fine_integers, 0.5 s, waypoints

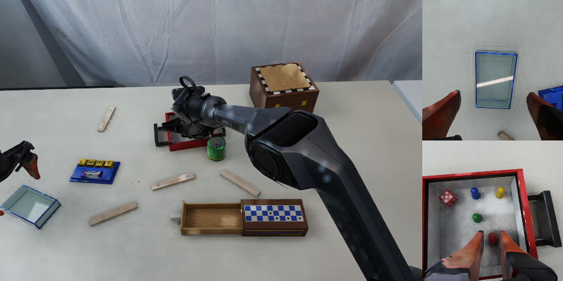R 484 7 27, 50 0 -87, 3 -100 1, 15. L 269 395 78, 0 -1 -100, 91 -41 0, 89. Camera -75 -37 592, 68 0 -73, -3 -100 -3
48366,665,2680,30280,586,8147,1492,26912,39512,7755,26314,17068,-42,8936

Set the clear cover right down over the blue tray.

48245,522,8192,30266,606,8074,1456,26869,39502,3911,26338,17083,-52,9007
